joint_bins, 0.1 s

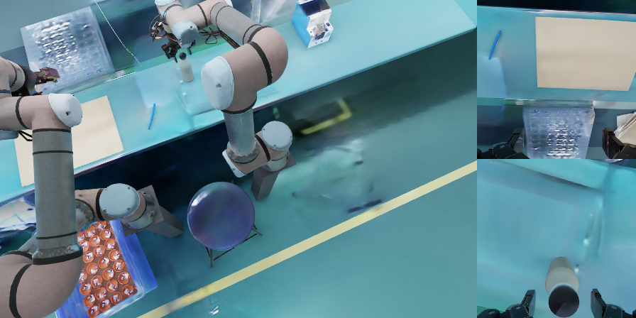R joints 97 -80 104 -114 -90 -3, 512 -107 912, 0 0 -100, -18 98 0, 65. L joints 72 -126 111 -102 -81 -15, 375 360 1177, 48 1 -88, 0 100 1, 88. Camera -340 4 1962, 30 -13 -95, -40 -92 0

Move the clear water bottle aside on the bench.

128 128 128 128 128 128 72 128 128 128 128 128 128 255
